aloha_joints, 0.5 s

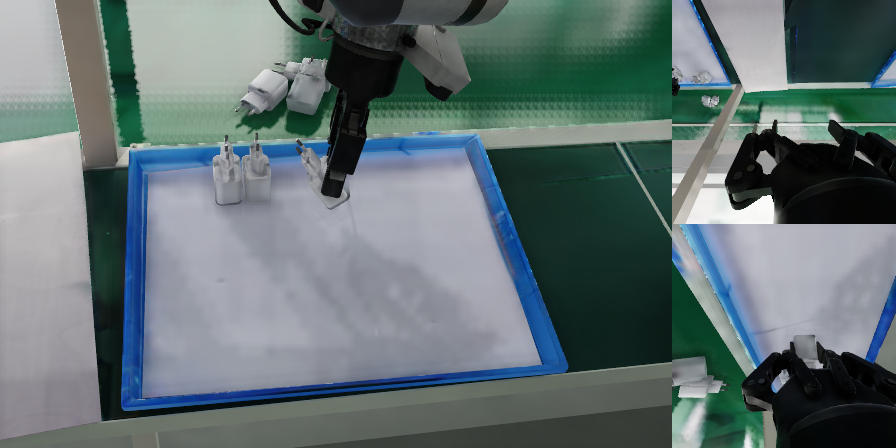R joints -13 25 37 -130 2 143 -58, 436 -129 57, -22 20 -95, -95 18 26, 39. L joints 2 -64 7 -161 3 127 5, 352 435 404, 50 0 -87, 1 100 0, 88. Camera -241 30 706, 67 -17 -72, -16 -98 8
[0.026, -1.112, 0.127, -2.803, 0.051, 2.217, 0.086, 1.00, -0.220, 0.428, 0.638, -2.273, 0.038, 2.503, -1.020, 0.45]

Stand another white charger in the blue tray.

[0.026, -1.112, 0.127, -2.803, 0.051, 2.217, 0.086, 1.00, -0.476, 0.500, 0.844, -2.367, 0.246, 2.725, -1.396, 0.00]
